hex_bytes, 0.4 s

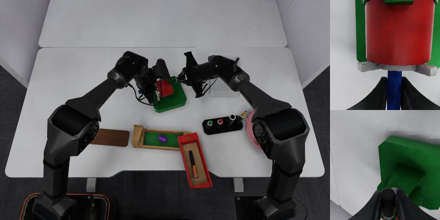R 67 749 469, -48 81 34, 27 50 -82, 16. L -60 779 437, 13 98 16, 31 12 -94, 13. Camera 876, 0 91 41, 100 0 0

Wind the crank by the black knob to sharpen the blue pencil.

886725954800800800FFF8008008008008007FEFFF
